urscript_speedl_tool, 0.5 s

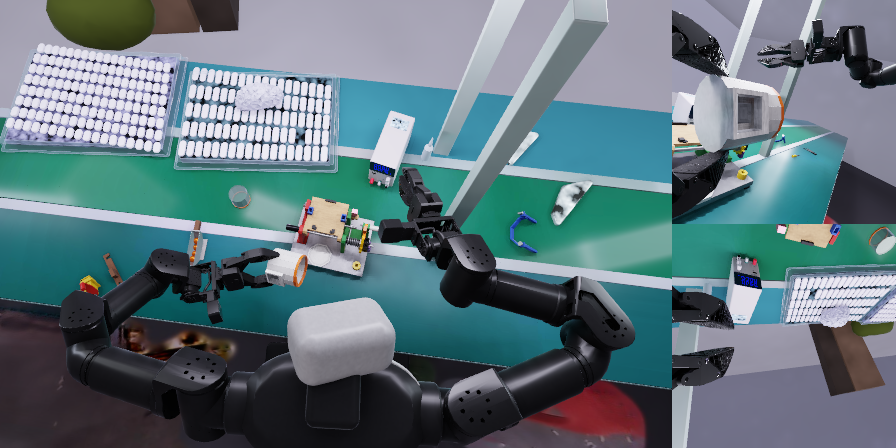R 169 994 488, -24 41 88, 13 -88 45, 22. L -147 1152 295, 98 4 21, 4 93 -36, 87. Camera 1389, 0 94 34, 100 0 0

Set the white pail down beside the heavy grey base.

speedl(in_tool([0.040, -0.105, 0.022, 0.27, 0.14, 0.15]), a=5) # right
rq_move(193) # right
speedl(in_tool([0.000, 0.000, 0.000, 0.00, 0.00, 0.00]), a=5) # left
rq_move(128) # left
